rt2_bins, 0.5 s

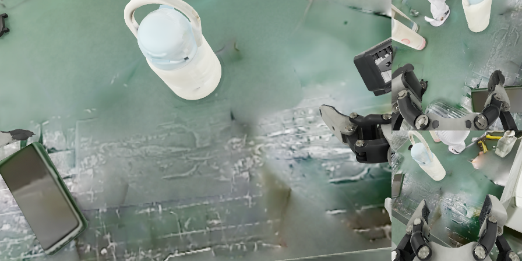R 357 -191 201, 66 58 -48, 54 -81 -23, 92. L 378 245 167, 58 -58 -58, -81 -48 -33, 114. Camera 150 -201 850, 24 27 -93, 7 -96 -26

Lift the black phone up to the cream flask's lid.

0 128 142 127 140 153 162 89 106 131 114 164 142 71 26
